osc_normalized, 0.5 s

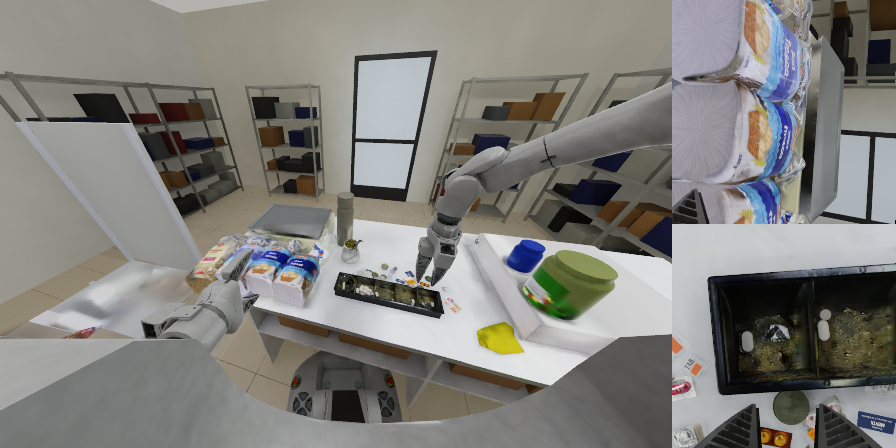R 204 -276 61, 1 0 -100, 33 94 0, 35. L 121 251 187, 93 -1 -36, 36 1 93, 119. Base. Camera -227 25 568, 84 0 -54, 0 -100 -1

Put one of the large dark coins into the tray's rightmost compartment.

[0.018, -0.001, -0.056, 0.002, 0.002, 0.110, 0.39, 0.000, 0.000, 0.000, 0.000, 0.000, 0.000, -0.99, 0.000, 0.000, 0.000]
